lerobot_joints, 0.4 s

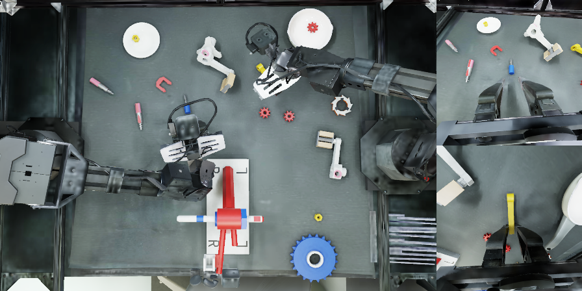R joints -31 12 26 -2 46 25, 191 -147 25, 8 6 -100, 59 -81 0, 12. L joints -9 30 9 45 80 -134, 86 82 40, 75 18 -64, 23 -97 -1, 31. Camera -21 -3 832, 6 1 -100, 0 -100 -1
{"right_j1.pos": -31.0, "right_j2.pos": 12.4, "right_j3.pos": 25.7, "right_j4.pos": -1.9, "right_j5.pos": 45.9, "right_j6.pos": 25.4, "right_grip.pos": 19, "left_j1.pos": -9.2, "left_j2.pos": 29.8, "left_j3.pos": 8.6, "left_j4.pos": 45.2, "left_j5.pos": 79.6, "left_j6.pos": -133.7, "left_grip.pos": 51}

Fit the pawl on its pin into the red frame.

{"right_j1.pos": -31.1, "right_j2.pos": 7.6, "right_j3.pos": 22.7, "right_j4.pos": -1.5, "right_j5.pos": 53.7, "right_j6.pos": 24.7, "right_grip.pos": 0, "left_j1.pos": -9.2, "left_j2.pos": 29.8, "left_j3.pos": 8.6, "left_j4.pos": 45.2, "left_j5.pos": 79.6, "left_j6.pos": -133.7, "left_grip.pos": 52}
